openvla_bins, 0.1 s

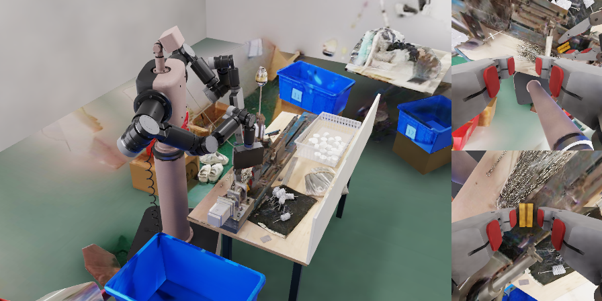R 101 178 2008, -1 74 67, 96 -18 22, 53. L 83 -60 2101, 13 90 42, -24 44 -86, 52. Camera 1346, 0 -83 -56

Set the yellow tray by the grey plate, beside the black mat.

128 129 128 128 128 128 127 128 128 128 128 128 128 131
